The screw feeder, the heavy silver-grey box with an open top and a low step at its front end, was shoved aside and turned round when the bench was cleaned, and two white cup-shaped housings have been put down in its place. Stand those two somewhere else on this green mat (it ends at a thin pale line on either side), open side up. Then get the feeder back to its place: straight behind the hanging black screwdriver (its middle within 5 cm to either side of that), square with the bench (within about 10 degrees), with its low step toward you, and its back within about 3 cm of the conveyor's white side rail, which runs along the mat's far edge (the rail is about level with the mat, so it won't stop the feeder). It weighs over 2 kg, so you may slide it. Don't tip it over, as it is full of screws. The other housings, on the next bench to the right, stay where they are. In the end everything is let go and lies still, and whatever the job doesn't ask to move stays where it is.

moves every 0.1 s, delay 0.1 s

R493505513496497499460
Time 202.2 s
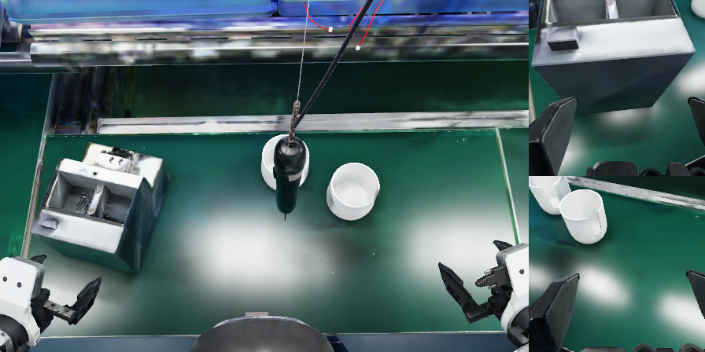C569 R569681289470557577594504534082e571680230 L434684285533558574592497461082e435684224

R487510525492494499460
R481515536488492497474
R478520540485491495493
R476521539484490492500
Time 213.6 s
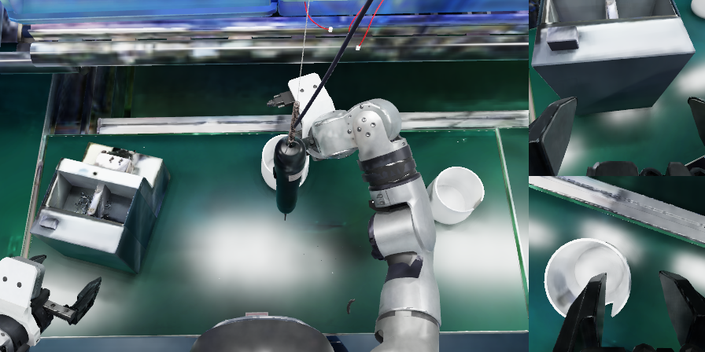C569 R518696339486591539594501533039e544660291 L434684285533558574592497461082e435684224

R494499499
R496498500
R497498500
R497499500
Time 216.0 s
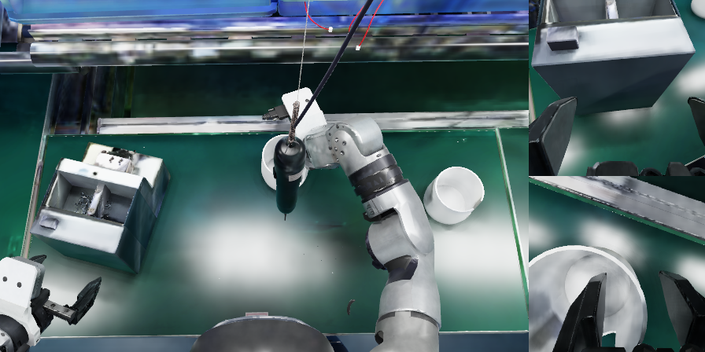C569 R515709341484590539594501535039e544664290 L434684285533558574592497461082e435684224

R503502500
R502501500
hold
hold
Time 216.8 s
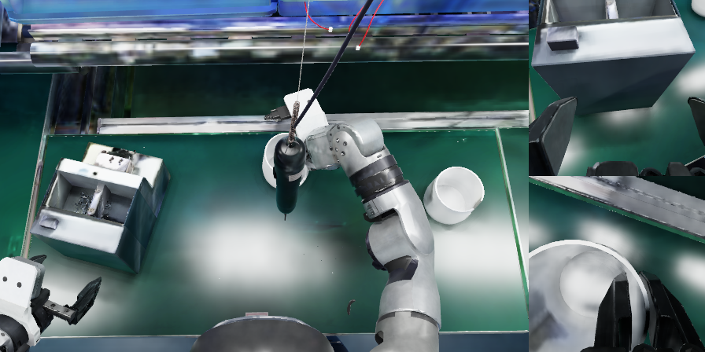C569 R516710341485591540594500534009e544664290 L434684285533558574592497461082e435684224

R499500500500500500492
R499500500500500500492
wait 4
R500489500
R500478500
R516477501
R534482504499499501492
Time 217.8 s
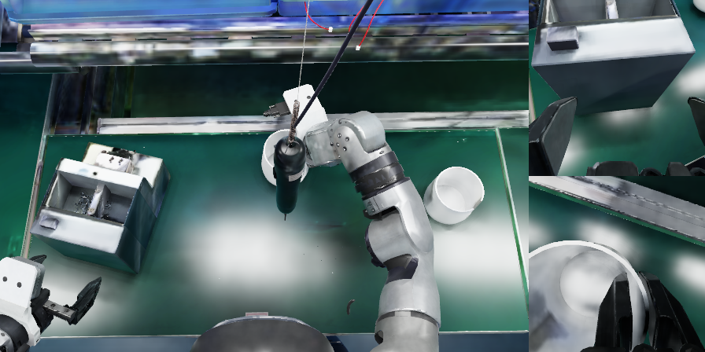C569 R519704342485591539594502533009e547661290 L434684285533558574592497461082e435684224

R549490506
R553495506500497498492
R557498504500497498492
R557498504501497498492
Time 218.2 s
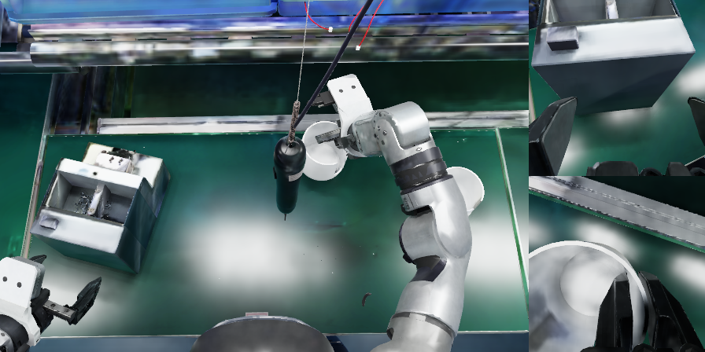C569 R539701343483591539594503534009e556656288 L434684285533558574592497461082e435684224

R553501501501497498492
R550504500500497498492
R542506499
R538508498
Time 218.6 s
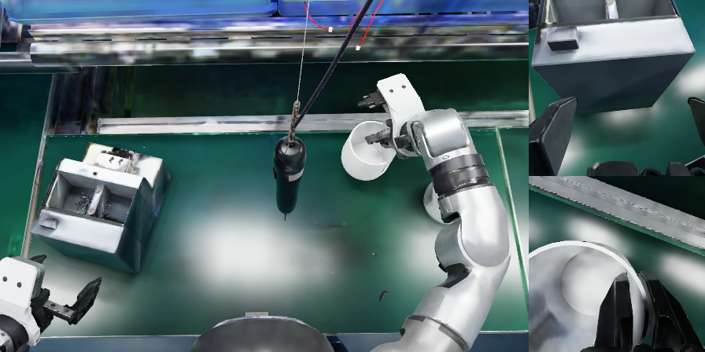C569 R554702342482591539593503537008e562653285 L434684285533558574592497461082e435684224

R524505499
R515503499
R508501499
R508501499
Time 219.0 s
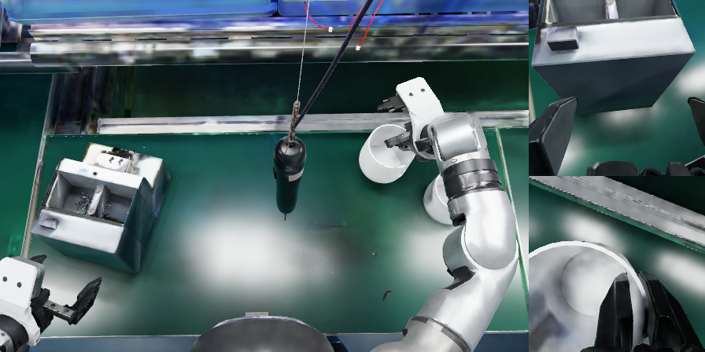C569 R557703342482590539592502538008e563653284 L434684285533558574592497461082e435684224

R508501499
R508501499
R506501499
R503500500
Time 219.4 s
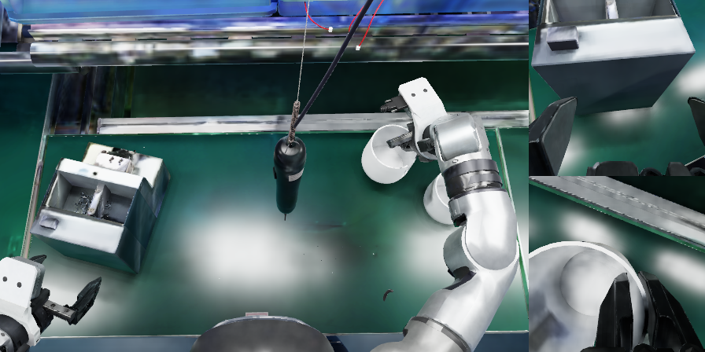C569 R558703342483591539593501537008e563653284 L434684285533558574592497461082e435684224

R502500500
hold
hold
R499506500
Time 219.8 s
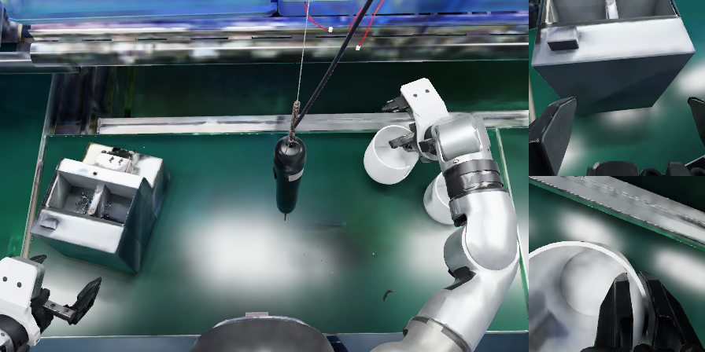C569 R559703342484591538593501537008e563653284 L434684285533558574592497461082e435684224

R500512500
R499515501
R498513502
R499507501
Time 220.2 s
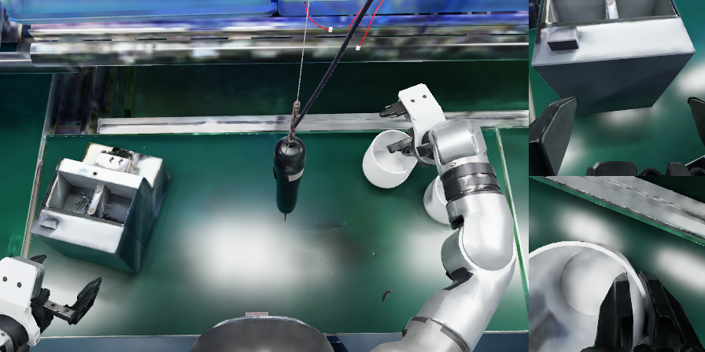C569 R559708341483591538593501537008e563655284 L434684285533558574592497461082e435684224

R499503501
hold
hold
hold
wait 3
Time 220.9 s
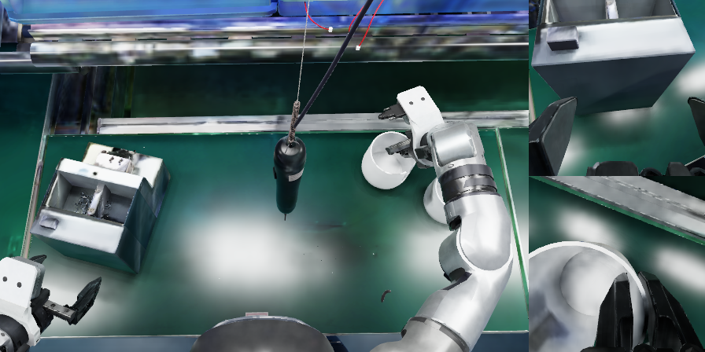C569 R559709341484591538593501537008e562656284 L434684285533558574592497461082e435684224

hold
hold
R500500500500500500533
R500500500500500500533
R500500500500500500523
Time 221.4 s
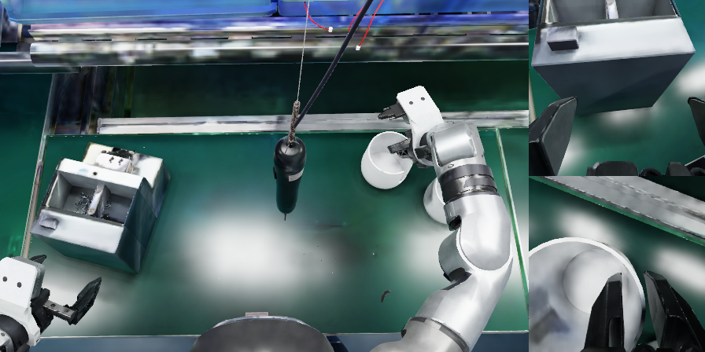C569 R559709342484591538593501537035e562656284 L434684285533558574592497461082e435684224

hold
hold
hold
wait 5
R501489498 L501484507504503503472
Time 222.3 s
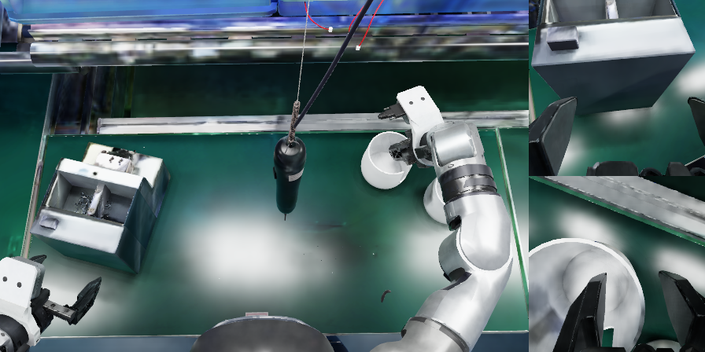C569 R559709342484591538593501537039e563655284 L434684285533558574592497461082e433683226

R502478496 L502468514508506507472
R501468491 L505453522511507509485
R500465488 L507449527511507508500
R502470479 L510451533510506507500e476468537
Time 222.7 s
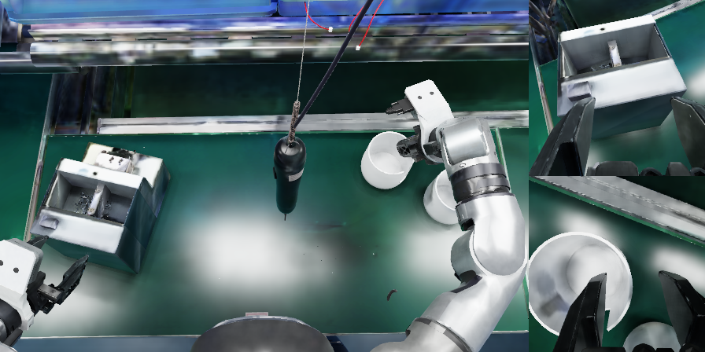C569 R561698338485591539593500536039e567651280 L436667294534550580587516453055e427676236

R503476473 L512456537509505505500e482467539
R502483471 L516464542507505503500
R499488473 L517469546505504502500
R497493484 L518482552499501506500
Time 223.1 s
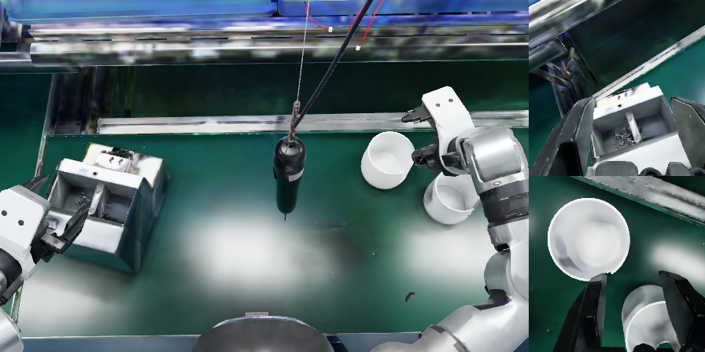C569 R563693330485591539593500536039e572647274 L442652307536541584583527451055e423666251

R496496493 L518492556493498510500
R497498499 L513509553484497520500
L508523548478496527500
L498534535475498531500
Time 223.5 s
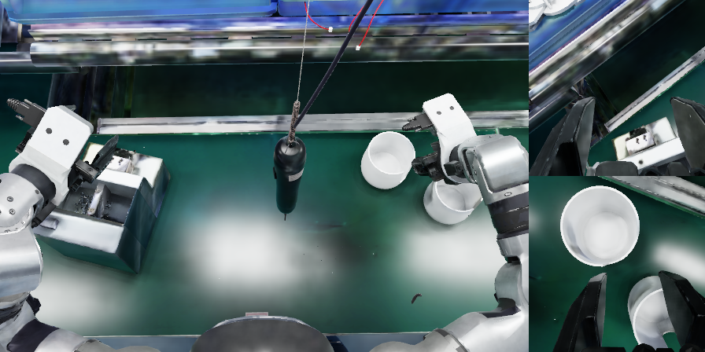C569 R562692328484591539593500537039e574647272 L451647325527554579575540447055e426652266

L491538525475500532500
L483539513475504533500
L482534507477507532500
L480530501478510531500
